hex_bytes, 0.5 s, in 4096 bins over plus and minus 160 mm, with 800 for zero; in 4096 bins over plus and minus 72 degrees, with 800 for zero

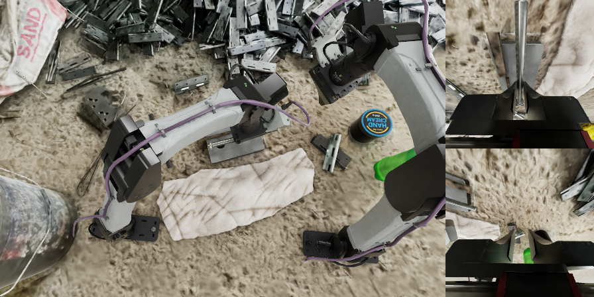R 267 585 317, -16 96 23, 82 0 57, 31. L 24 657 226, 13 99 3, 25 0 -97, 16. Camera 716, -4 96 28, 100 4 0

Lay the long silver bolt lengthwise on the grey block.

800800800800800800A4C7DA80A8137FD7F9800FFF
